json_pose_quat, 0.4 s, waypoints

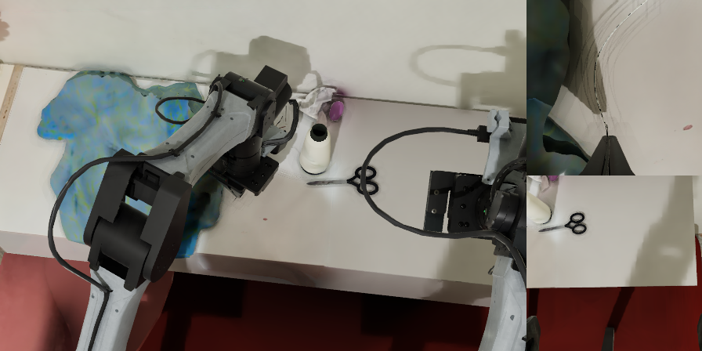R 272 -253 309, 48 1 -88, 0 -100 -1, 98. L 376 54 31, -11 4 -99, -44 -90 1, 1. Camera -58 -37 1024, 42 5 -90, 12 -99 0
{"right": {"position": [0.272, -0.253, 0.309], "rotation": [0.007, -0.969, 0.000, -0.246], "gripper": 0.098}, "left": {"position": [0.376, 0.054, 0.031], "rotation": [0.010, -0.972, 0.228, 0.057], "gripper": 0.001}}

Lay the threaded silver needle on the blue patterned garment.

{"left": {"position": [0.392, 0.067, 0.074], "rotation": [0.002, -0.973, 0.231, 0.019], "gripper": 0.000}}
